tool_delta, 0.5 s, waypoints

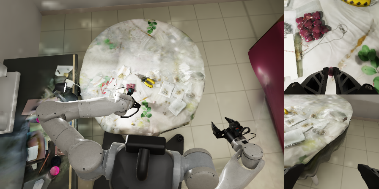R 433 1023 206, -25 59 77, 95 -1 31, 82. L -62 1090 344, 16 93 34, 93 -3 -36, 8. Camera 1140, 0 94 34, 100 -1 0

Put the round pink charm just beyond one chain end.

L446462506515496469496
